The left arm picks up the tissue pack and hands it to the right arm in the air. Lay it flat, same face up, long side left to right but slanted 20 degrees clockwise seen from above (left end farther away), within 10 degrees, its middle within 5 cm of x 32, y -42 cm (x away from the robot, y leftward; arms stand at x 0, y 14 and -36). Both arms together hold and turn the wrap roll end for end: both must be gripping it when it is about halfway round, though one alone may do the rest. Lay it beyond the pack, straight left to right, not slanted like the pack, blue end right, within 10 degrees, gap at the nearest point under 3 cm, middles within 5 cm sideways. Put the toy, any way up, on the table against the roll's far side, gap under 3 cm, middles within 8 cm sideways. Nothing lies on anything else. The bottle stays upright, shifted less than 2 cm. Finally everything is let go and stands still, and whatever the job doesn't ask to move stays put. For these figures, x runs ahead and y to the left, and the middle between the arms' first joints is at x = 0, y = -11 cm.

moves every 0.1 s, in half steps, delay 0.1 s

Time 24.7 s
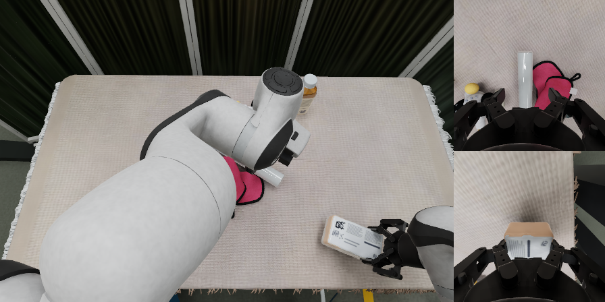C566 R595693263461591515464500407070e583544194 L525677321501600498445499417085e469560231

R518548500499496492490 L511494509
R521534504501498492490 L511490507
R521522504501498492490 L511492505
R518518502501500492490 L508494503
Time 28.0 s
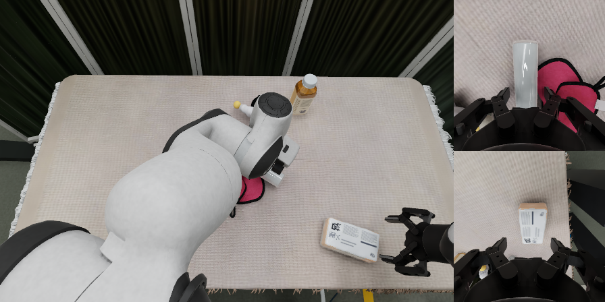C566 R598673266463592516466502406085e579545171 L525697324500600499444499417068e473570240

R494492481
R495490487
R497492492 L498500496
R498496496 L498500496
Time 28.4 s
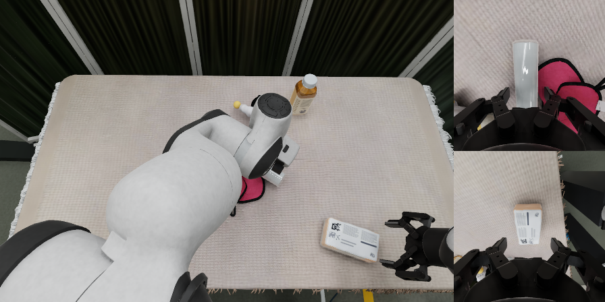C566 R598672264464592514465501406085e578545169 L525698324500600500444500417068e473570240

L498500496
L498500496
L498498496
R502502504 L498498496
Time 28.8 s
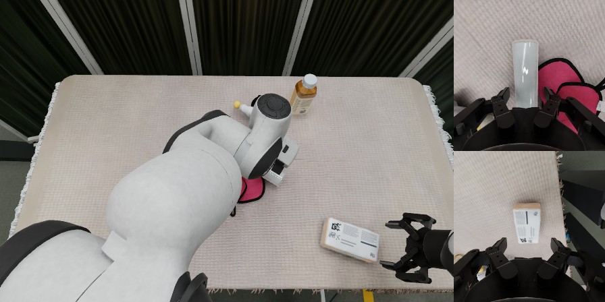C566 R597672263464592515465501406085e578545167 L525698324500600499444500417068e473570240

R502502504 L498498496
R502502504 L498498496
R502502504 L498498496
R502502504 L498498496
R502502504 L498498498
R502502504
R502502504
R502500504
R502500504
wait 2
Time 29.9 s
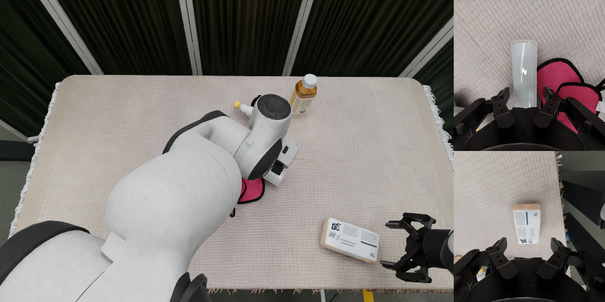C566 R598672263464592514465501406085e578545168 L525698324500600499444500417068e473570240

hold
hold
hold
L500498500500500500460
L500498500500500500460
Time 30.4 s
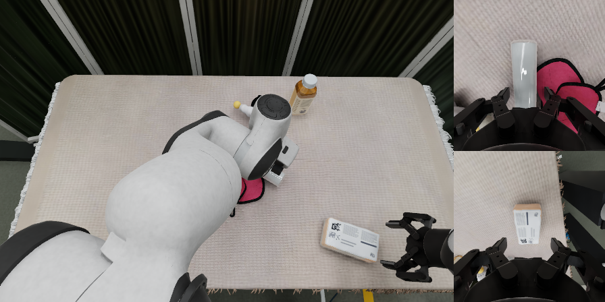C566 R598672263464592514465501406085e578545168 L525698324500600500444500417060e473570240

L500498500500502500460
L502502500498502500460
L500506498498502500460
L500512496496502502460
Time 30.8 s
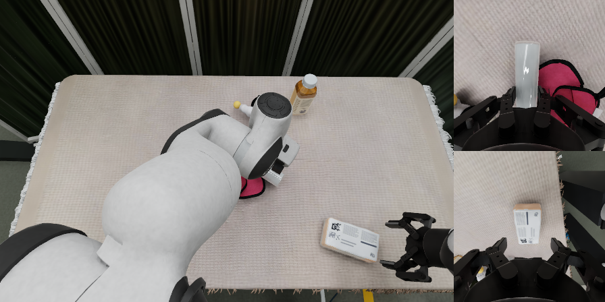C566 R598672263464592514465501406085e578545168 L525696324500600500444501417040e473569239

L500512496496500502460
L500512496496500502460
L500512496
L500512496
L500512496
L500512496
R487490507496512502500 L502492500
R476482517491526507500 L504470504
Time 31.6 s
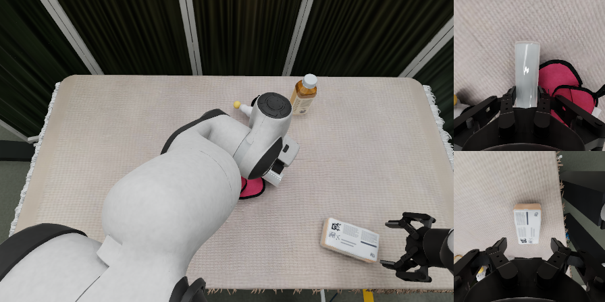C566 R598672263464592514465501406085e578545168 L525696324500600500444500417040e473569239

R455468529485546512500 L507426507498498500490
R436456541482560516500 L509384509498494500490
R426446546478570518500 L515352510496480498490
R422442546478574518500 L523334508491466495490
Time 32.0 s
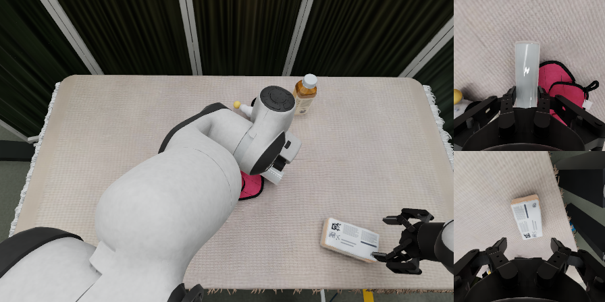C566 R591668269462591516443491418085e576545168 L525688325498600499446498416039e472567237

R422440544476576521500 L534362502485452494490
R424442542476576521500 L544398499479444492490
R426442540476576521500 L550432499475440491490
R426444540476576521500 L557452502473436491490
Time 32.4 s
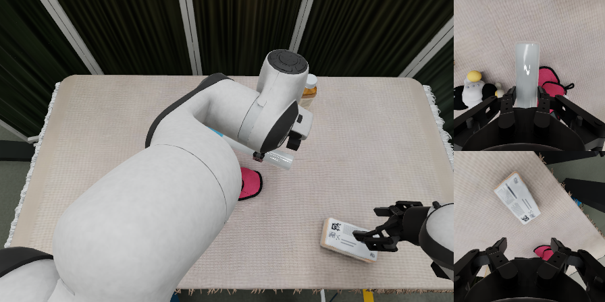C566 R581660276461590520419477446085e573546166 L527670324501600491470492405039e471563234

R426444540476576523500 L559460508473436491490
R426444540476576523500 L560462512473436491490
R428444540476576523500 L562460514471436489490
R428444540476576521500 L562456514471434489490
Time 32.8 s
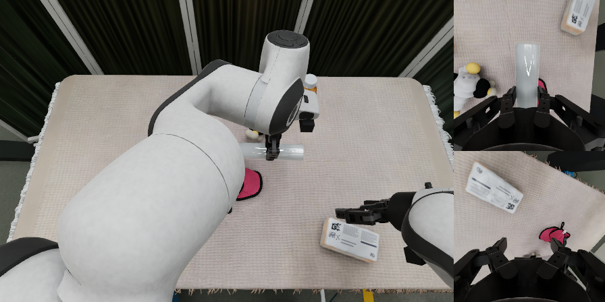C566 R570653283461589524408464482085e570546165 L532666323508598479502479402039e472566236

R428446540476578521500 L560454514473434491490
R430446542476578521500 L560452514473436491490
R434448543476578521500 L560450514473436491490
R438448545476578519500 L560450512471436489490
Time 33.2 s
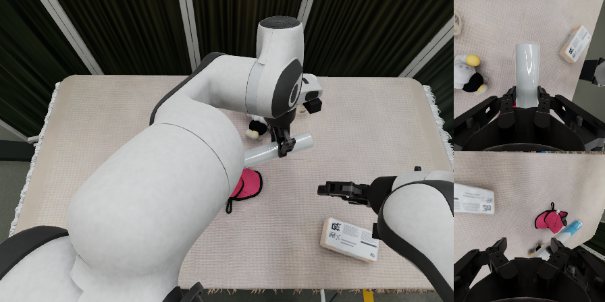C566 R558645289461588528413455520085e566547164 L538662323519594472533467412039e473569239

R428452560478576516500e456500521 L560448512471436489490
R416456575480572516500e456496541 L557448510471436489490
R418472579485552512500 L551452511475446491490
R426488580491536509500 L545456509479456492490
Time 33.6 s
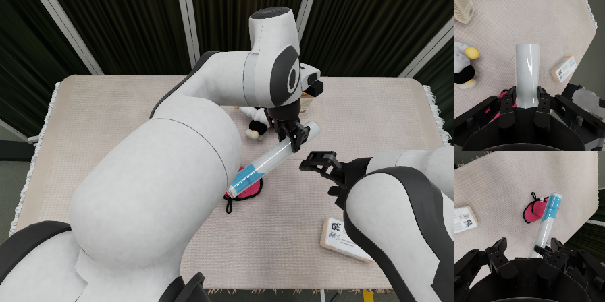C566 R544637298465588531428453552085e562547167 L545658323531589468560455434039e473570240

R456500561495522507500 L535462508487472491490
R482506542496516504500 L527468507491484493490
R501508528496512504500 L521472508495492492490
R508504519498510502500 L519474508497494492490
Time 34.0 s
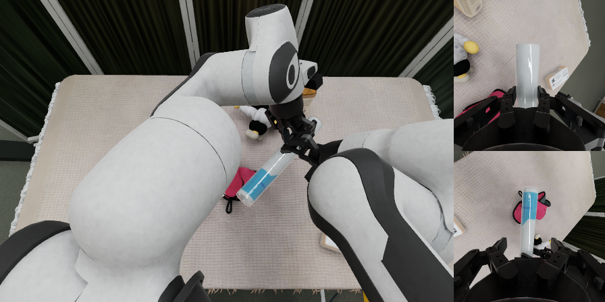C566 R539637303464588531431453555085e561546172 L546657323534588467565453440039e473570241

R508502515500510502500 L519474508497496492490
R505500512500508502500 L521474508497498492490
R501500508500506500500 L517478506497498492490
R501500506 L511486505
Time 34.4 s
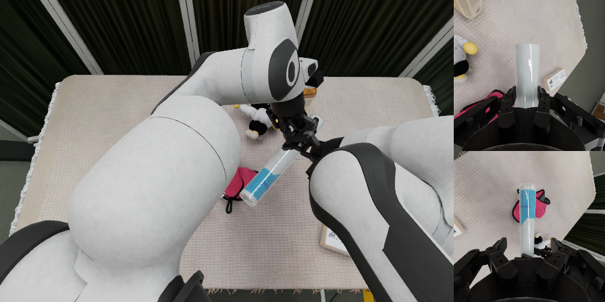C566 R540637304465588532433453558085e561545173 L548654324537587467565450442039e473571241

R498500504 L506494503
hold
hold
hold
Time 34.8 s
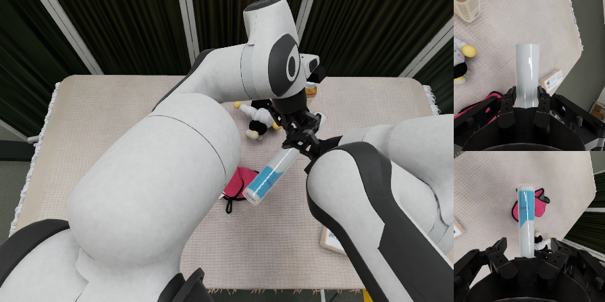C566 R540637305465588532434453558085e561545174 L549653325538586467564449443039e473571241

hold
hold
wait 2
R496526504
R491550509
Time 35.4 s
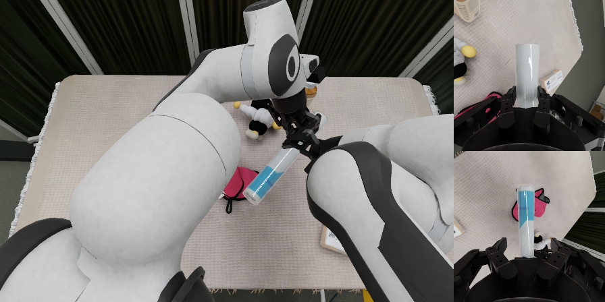C566 R540638305465588532434453558085e561545175 L549653325538586467564449443039e473571241

R482578516
R476598519
R476590517
R477576514500494500500
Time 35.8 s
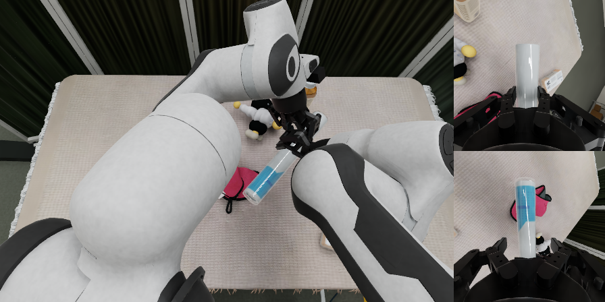C566 R537648308466588532435453560085e562544183 L549653325538586467564449443039e473571241

R485546508500494500500
R488522505502494502500
R492504503502494502460
R494498503504494500460
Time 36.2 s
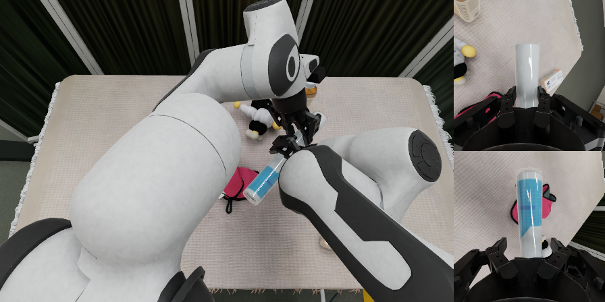C566 R536654309465588531435453560081e564544190 L549653325538586467564449443039e473571241

R494496501504494500460
R496498498504494500460
R496500498502496500460
R500500498502498500460
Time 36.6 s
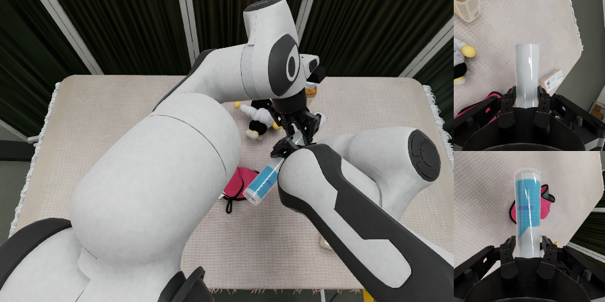C566 R535654309465588532434453558043e564544190 L549653325538586467564449443039e473571241

R502500498500500500460
R502502498500500500460
R502502498500500500460
R502502498500500500460
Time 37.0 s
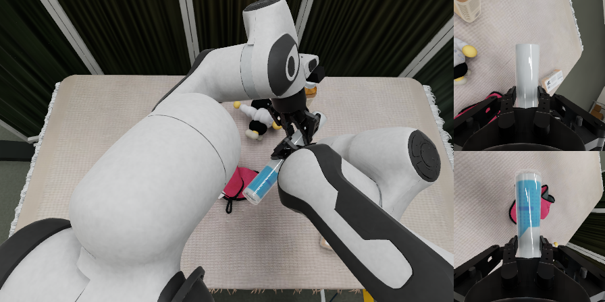C566 R535654309465588532434452558040e564544190 L549653325538586467564449443039e473571241

hold
hold
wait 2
R507500493500492500490 L500502498500492500490
R513498489500482500490 L498502498500482500490
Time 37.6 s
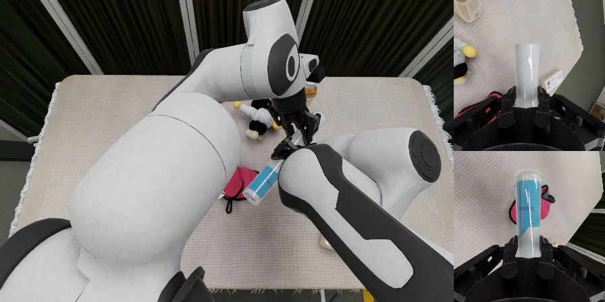C566 R535654309464588532433452557040e565544190 L549653325538586467564449443039e473571241

R520498484500466500490 L498502498500466500490
R524498479498456500490 L494502497500454502490
R524496479496448500490 L487502495500446502490
R524494479496446500490 L483502496502442502490
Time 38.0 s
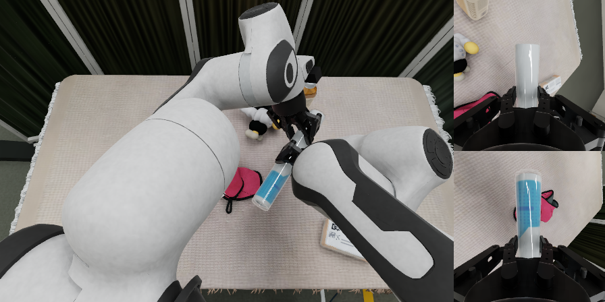C566 R539655307460588526424452544040e566543190 L550654325543586473573449455039e472567238

R524494481496444500490 L481500496502440502490
R524496483496442500490 L481502496502440502490
R527498487496442498490 L483504494502440502490
R529500487494442499490 L483506494504440500490
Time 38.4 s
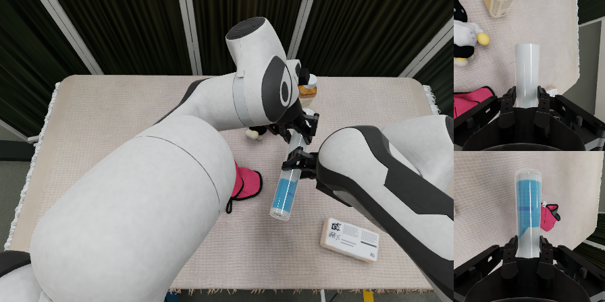C566 R543655304454588515415452521040e568543192 L548654324548586485583449476039e470561231

R529500489494442499490 L485506492504440500490
R529500489494442499490 L483506490504440502490
R529498491494442499490 L485504488502440502490
R529498493494442499490 L484502486502440502490
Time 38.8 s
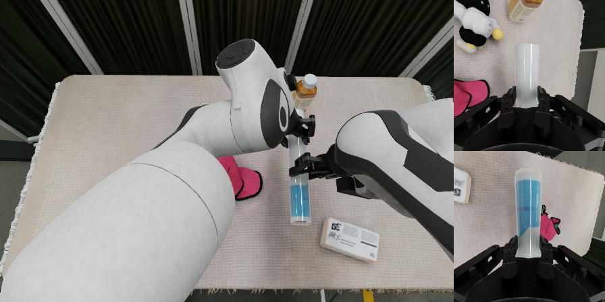C566 R547656302452588503412452496040e571544197 L547655323551586499586449500039e469556224

R530498495494442497490 L486502483502442502490
R532498495494442497490 L488502481504442502490
R532498497492442497490 L490502479504442502490
R534498496492442497490 L491500477504442500490
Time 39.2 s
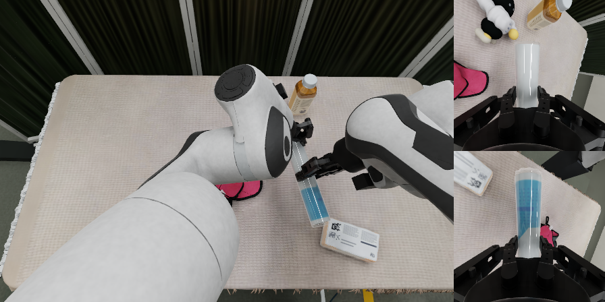C566 R551656301453588490416452472040e573544203 L545656321548587514583450525039e469553218

R528496497494450497490 L494500479502452500490
R524494499494458497490 L496498482502460502490
R516492502494474497490 L499496490504476502490
R512490503494484497490 L501492494504486502490
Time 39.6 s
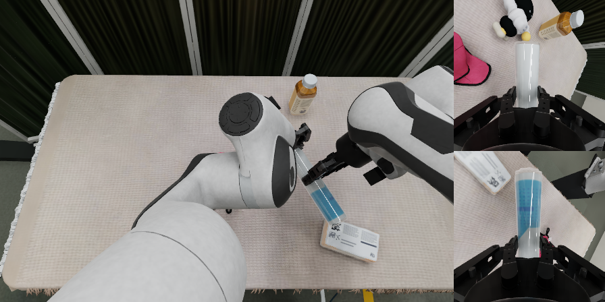C566 R554657300457588480424453455040e575545207 L544657318544587523576450543039e469551214

R510490503494492497490 L504492498504494502490
R508490503494494497490 L504492500
R509490505494496497490 L504492500
R509490505494496497490 L504492500
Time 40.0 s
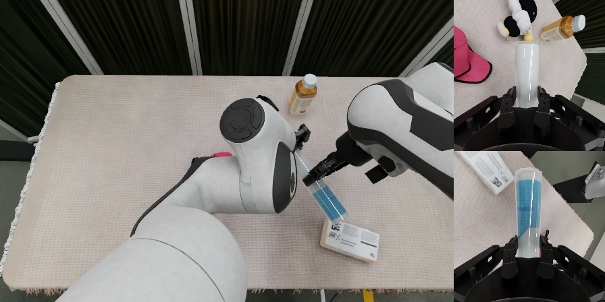C566 R555657300458588479425453453040e576546208 L544656318544587524574450545039e469550213

R508492503494498497490 L504494500
R506496501 L504498500
hold
hold
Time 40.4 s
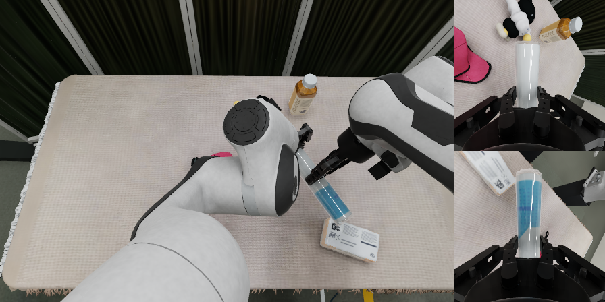C566 R556656300459588476426452453040e576546209 L545655318543586526574450544039e469550212

L498504500
L498502500
hold
hold
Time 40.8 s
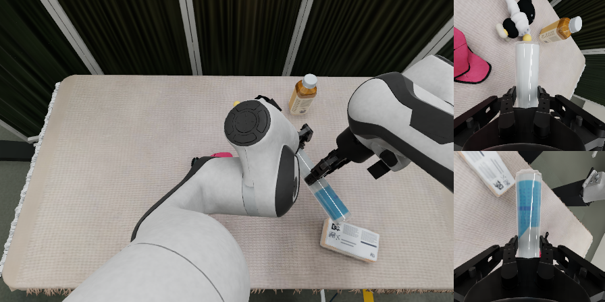C566 R555656300459588475426452453040e576546210 L545656318543587526575450544039e469550212

hold
L498502500500500500533
R502500504 L498502500500500500533
R502500504 L498502500500500500533
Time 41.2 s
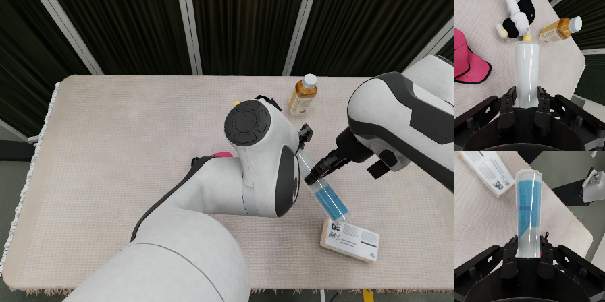C566 R555656300459588475425452455040e576546210 L545656318543587526575450543047e469550212

L496502502500500500525
R502502496 L493500507500498500517
R499502494 L493500509500498500509
R499502494 L495500507
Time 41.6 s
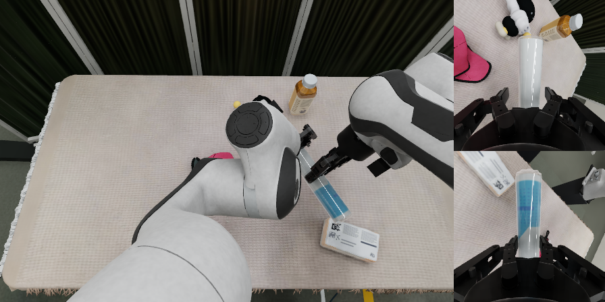C566 R556656301459588476424452455040e576546210 L545656317543587526575450543072e469550212

R499502494 L497500506
R499502494 L498500504
R499502494
R499502494
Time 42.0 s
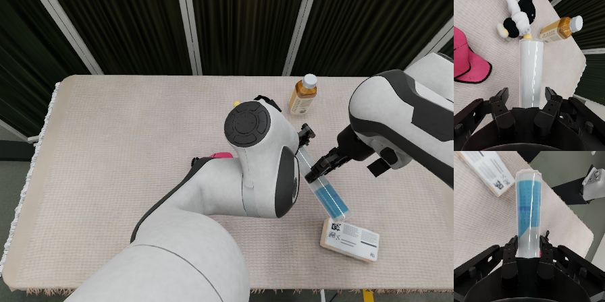C566 R556656301459588476425452455040e576546210 L544656318543587526575450544072e469550212

R499502494
hold
hold
hold
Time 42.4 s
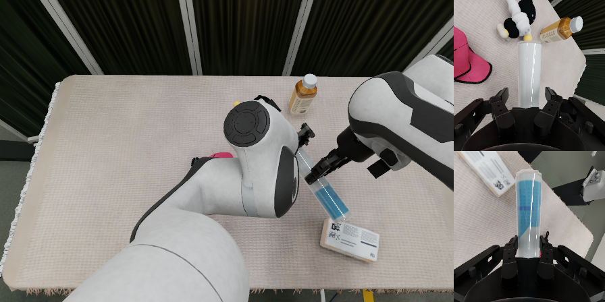C566 R556656301459588475425452454040e576546210 L544656318543587526575450544072e469550212

L489472493
R500496498 L476446486
R516506496508488497490 L446410469
R534518494512474495490 L419386452496502504500
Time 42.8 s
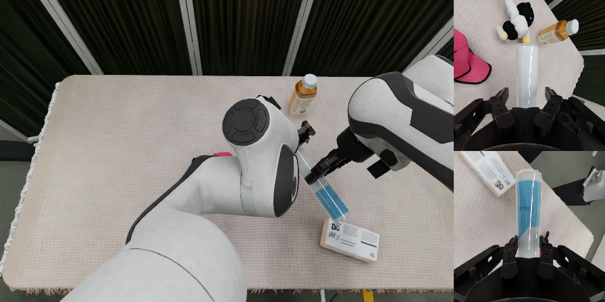C566 R556656301459588476426453453040e576546210 L543650318543586528574449543072e466549208

R563536491519456490490 L380398434491506511500
R583548487525444485490 L353420423488510517500
R597554486527436485490 L335458419486512522500
R603556483528432483490 L328486418485512526500
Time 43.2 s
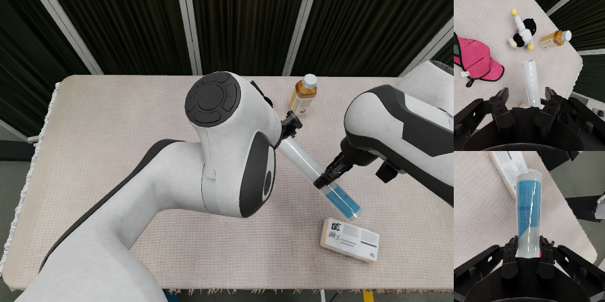C566 R565663300471593478439465429040e576546209 L525636312538589524579455542072e457544196

R605554483528430483490 L331502419485516528500
R605554483528430483490 L335506421485518528500
R605552481528430483490 L337506425485520528500
R605552481528430483490 L337502427485520528500
